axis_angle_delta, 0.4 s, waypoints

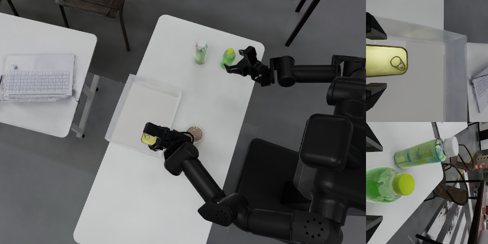R 419 -430 99, 78 -39 -49, -46 -89 -1, 94. L 633 52 85, 59 1 -81, 2 -100 0, 70. Camera 410 282 1540, 8 -23 -97, -94 -33 0

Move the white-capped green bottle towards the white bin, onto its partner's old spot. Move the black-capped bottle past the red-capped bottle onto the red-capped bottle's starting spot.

right position: 0.4 4.7 5.1; rotation: -0.02 0.12 -0.99 4.4; gripper: 8.8
left position: -9.5 -2.0 7.4; rotation: -0.02 -0.99 -0.13 11.4; gripper: 9.8
